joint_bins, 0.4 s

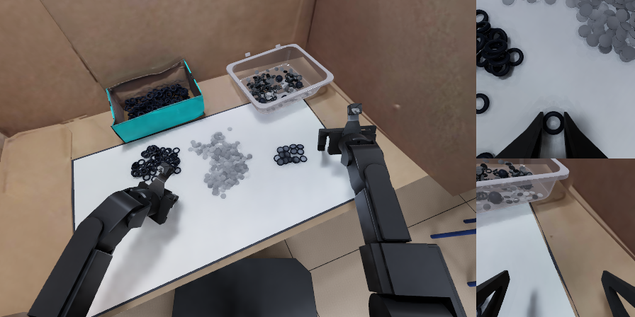R joints -5 8 -1 -86 0 0 34, 604 -279 77, 84 -10 -53, -3 -99 14, 99. L joints -13 -21 -5 102 17 -23 -53, 418 211 21, 46 -28 -84, -53 -85 -1, 22. Torso joints 40. Base. Camera 216 23 590, 50 0 -87, 0 -100 0

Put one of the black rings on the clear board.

128 128 128 128 128 128 128 253 128 128 128 126 127 128 129 47 128 128 128 128
